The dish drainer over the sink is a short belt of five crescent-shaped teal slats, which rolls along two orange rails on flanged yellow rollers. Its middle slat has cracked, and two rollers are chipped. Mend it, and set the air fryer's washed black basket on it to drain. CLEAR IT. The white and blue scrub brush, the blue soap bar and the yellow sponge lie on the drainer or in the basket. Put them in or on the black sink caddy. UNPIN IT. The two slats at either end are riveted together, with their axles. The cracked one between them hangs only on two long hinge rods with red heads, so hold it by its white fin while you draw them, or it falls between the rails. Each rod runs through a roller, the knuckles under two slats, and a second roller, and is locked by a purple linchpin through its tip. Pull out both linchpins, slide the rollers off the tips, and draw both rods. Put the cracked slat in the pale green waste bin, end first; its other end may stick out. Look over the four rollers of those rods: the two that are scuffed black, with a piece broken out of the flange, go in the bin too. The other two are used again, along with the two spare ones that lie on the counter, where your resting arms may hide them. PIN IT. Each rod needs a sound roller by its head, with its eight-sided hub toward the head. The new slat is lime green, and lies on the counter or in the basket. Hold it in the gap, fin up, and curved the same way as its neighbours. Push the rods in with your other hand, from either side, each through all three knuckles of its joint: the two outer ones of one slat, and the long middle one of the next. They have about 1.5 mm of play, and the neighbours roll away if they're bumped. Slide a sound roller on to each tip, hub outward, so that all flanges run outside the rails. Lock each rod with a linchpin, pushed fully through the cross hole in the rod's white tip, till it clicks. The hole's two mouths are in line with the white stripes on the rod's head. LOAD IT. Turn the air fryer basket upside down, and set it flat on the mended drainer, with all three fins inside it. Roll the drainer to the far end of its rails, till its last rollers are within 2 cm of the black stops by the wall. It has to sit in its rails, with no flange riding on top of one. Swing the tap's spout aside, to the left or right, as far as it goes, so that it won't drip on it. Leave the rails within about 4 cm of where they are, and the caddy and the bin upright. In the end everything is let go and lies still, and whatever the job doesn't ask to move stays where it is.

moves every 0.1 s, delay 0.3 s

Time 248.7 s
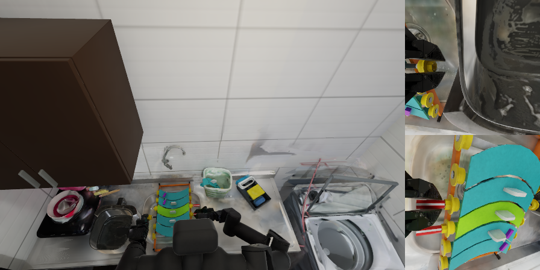C546 R498827378441575531492456589016e599755304 L416827370494579561492439579021e417763246

L515499502
L515499502e499501503
L509499502500500499514e496500503
L504498502500501500509
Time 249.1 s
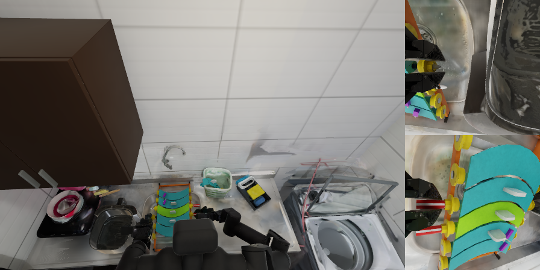C546 R498827378441575531492456589016e599755304 L422827371495579561493439579020e419764247

L500499501500501500507
hold
hold
hold
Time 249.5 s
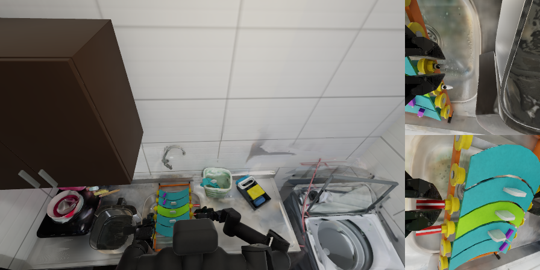C546 R498827378441575531492456589016e599755304 L425826371495579561492439579028e418765247

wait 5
L501489492500501501500
L502479484500502502500
L501481486498504505500
L500488490496505507500
L501486497495510513500
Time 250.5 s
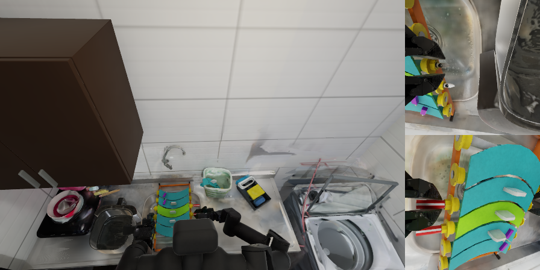C546 R498827378441575531492456589016e599755304 L425822369496579561494438579028e417763246

L503483500493516518500
L506484507496518520500
L507487512499519521500
L511494513501519521500
